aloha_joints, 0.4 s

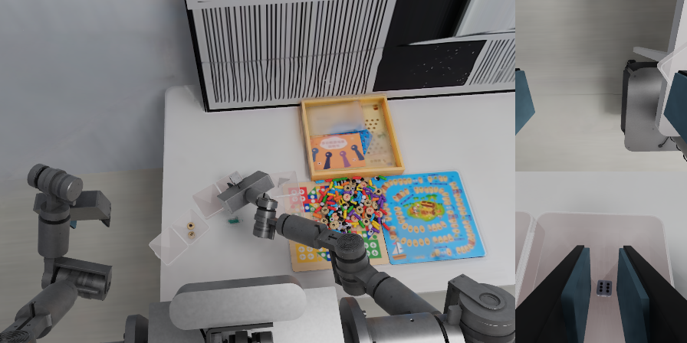R joints 143 -115 -12 21 36 -28 -128, 544 22 28, 57 32 -75, 49 -87 0, 15. L joints -122 -88 107 -110 -16 139 -24, 396 405 190, 3 -1 -100, -4 -100 0, 82. Camera -49 -23 1255, 46 -2 -89, -9 -100 -2
[-2.136, -1.534, 1.873, -1.928, -0.286, 2.420, -0.420, 1.00, 2.494, -2.014, -0.205, 0.359, 0.620, -0.481, -2.240, 0.19]

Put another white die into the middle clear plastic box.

[-2.136, -1.534, 1.873, -1.928, -0.286, 2.420, -0.420, 1.00, 2.561, -1.837, -0.070, 0.819, 0.461, -0.774, -2.125, 0.20]
